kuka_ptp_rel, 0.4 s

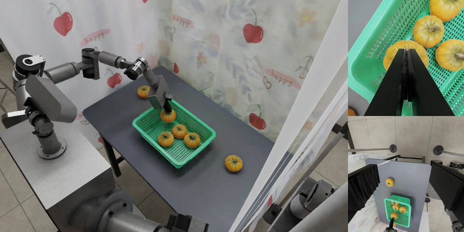R joints 120 61 -116 -108 157 67 96, 283 -519 398, 28 0 -96, -96 -4 -28, 72. L joints 16 62 -30 -89 -66 74 -20, 490 153 122, 22 -30 -93, -82 -57 -1, 1. Camera -75 -477 1065, 45 47 -76, 72 -69 0

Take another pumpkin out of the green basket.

R: GRIP(71.8)
L: PTP_REL {A1 -6.40, A2 -1.11, A3 -2.91, A4 -0.81, A5 -5.08, A6 6.42, A7 -0.54}
L: GRIP(0.0)
